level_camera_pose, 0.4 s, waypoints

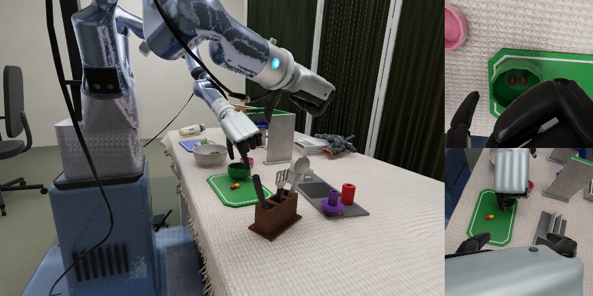R 133 70 504, -17 74 65, 86 -21 46, 78, tips -10 51 133, -10 145 140, -16 85 83, -34 84 78, -53 89 76. L 52 230 650, -10 99 -4, 40 0 -92, 89, tips 20 43 129, 22 147 137, 23 85 77, 39 86 69, 57 92 62. Camera 286, 0 28 96, 100 0 0
R533517376483574565586479546078t500500500i500500500m500500500r500500500l500500500 L513557412490599496540500408089t500500500i500500500m500500500r500500500l500500500

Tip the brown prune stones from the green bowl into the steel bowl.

R533517376483574565586479546085t500501500i500499500 L513562412491599496540500408087
